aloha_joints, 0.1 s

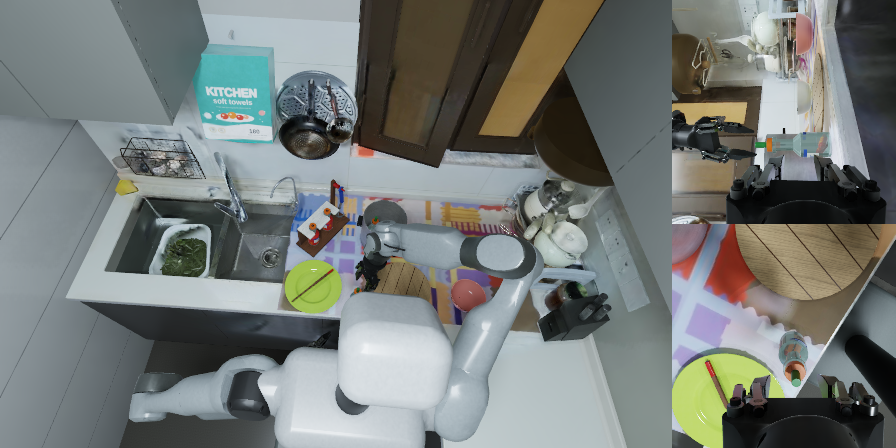R joints 62 70 -110 101 -122 15 46, 396 -28 159, -9 18 -98, -87 -50 -1, 55. L joints 71 -30 44 -107 58 31 -50, 235 74 64, 77 -64 0, 0 1 -100, 35. Camera -89 42 1349, 52 3 -85, 9 -100 2
[1.246, -0.527, 0.765, -1.863, 1.015, 0.537, -0.870, 0.40, 1.085, 1.220, -1.920, 1.768, -2.137, 0.270, 0.796, 0.62]

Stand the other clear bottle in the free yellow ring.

[1.246, -0.527, 0.765, -1.863, 1.015, 0.537, -0.870, 0.41, 1.038, 1.236, -1.929, 1.760, -2.145, 0.269, 0.762, 0.63]
